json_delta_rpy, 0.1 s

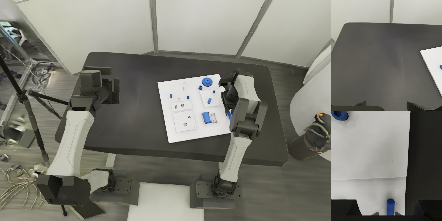R 381 -335 35, -2 -1 -100, 17 -98 1, 28. L 337 249 233, 75 0 -66, -1 -100 -1, 73. Camera -95 -15 934, 47 2 -88, 5 -100 0

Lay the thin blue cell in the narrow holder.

{}
